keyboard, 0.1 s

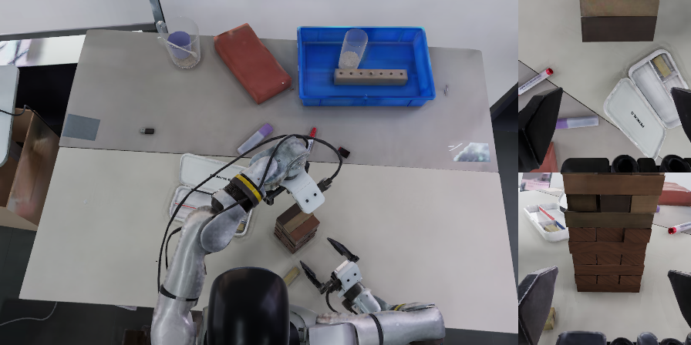R 131 1032 209, -63 14 76, 77 1 64, 80. L 49 881 312, 1 100 -2, -78 -1 -63, 80. Camera 1086, 0 93 37, 100 0 0

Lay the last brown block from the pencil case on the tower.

-
